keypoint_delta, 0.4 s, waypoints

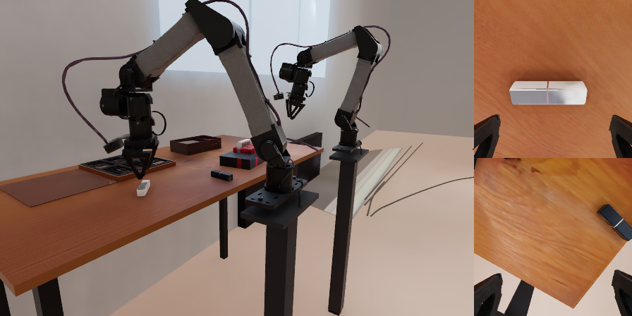R 236 136 1305, -24 97 0, 5 1 100, 89. L -253 225 773, -1 100 1, -10 -1 99, 89. Camera 287, 0 24 97, 100 0 0

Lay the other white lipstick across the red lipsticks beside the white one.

R500500500500500495500500504 L498543493501499496501499505
